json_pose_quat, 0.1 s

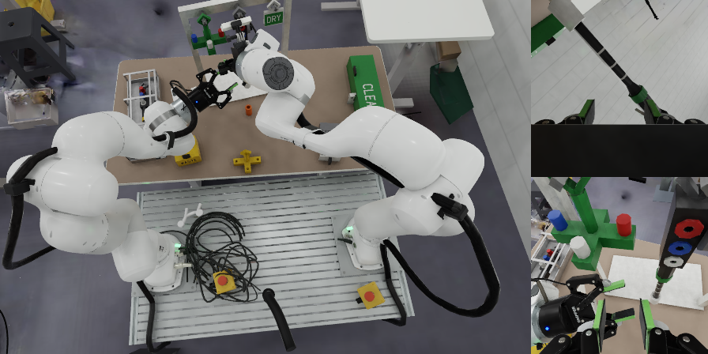R 482 50 370, 69 33 -64, 35 -93 -10, 40. L 527 72 243, 51 -85 16, 62 48 62, 60. Camera -182 3 1127, 34 -2 -94, -9 -100 -1
{"right": {"position": [0.482, 0.050, 0.370], "rotation": [0.121, -0.895, -0.141, -0.405], "gripper": 0.040}, "left": {"position": [0.527, 0.072, 0.243], "rotation": [0.749, 0.490, 0.427, -0.133], "gripper": 0.060}}

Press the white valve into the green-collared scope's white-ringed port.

{"right": {"position": [0.483, 0.069, 0.381], "rotation": [0.095, -0.889, -0.120, -0.432], "gripper": 0.033}, "left": {"position": [0.528, 0.070, 0.246], "rotation": [0.722, 0.429, 0.491, -0.234]}}
